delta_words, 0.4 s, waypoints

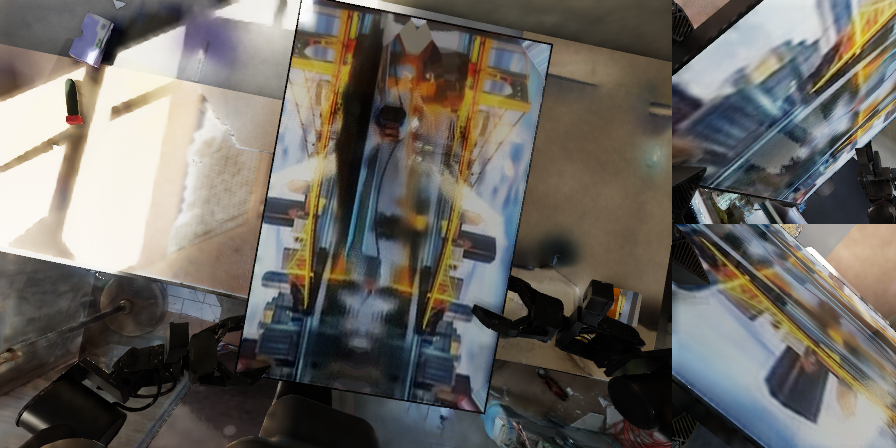R 337 637 -144, -81 50 31, 58 58 57, 95. L -131 643 -265, 87 48 -3, 31 -59 -74, 94. Camera 785, 3 100 1, 100 -3 0

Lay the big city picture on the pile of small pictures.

R right 64 down 26 near 12 tipnear 1 cw 3 close 11 L right 62 down 20 away 20 cw 4 close 11
